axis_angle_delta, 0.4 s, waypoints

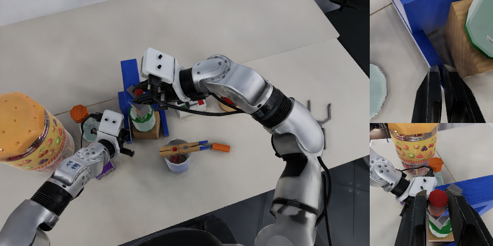R 359 -17 242, 33 84 -43, 93 -37 -1, 17. L 387 48 31, 57 -48 -67, -64 -76 1, 2. Camera 90 -20 680, 37 -14 -92, -35 -94 0

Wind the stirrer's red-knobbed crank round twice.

right position: 2.5 -2.3 0.1; rotation: 0.45 -0.60 -0.66 0.7; gripper: 0.3
left position: -0.4 0.2 -0.7; rotation: 0.40 0.92 0.01 1.7; gripper: 0.1
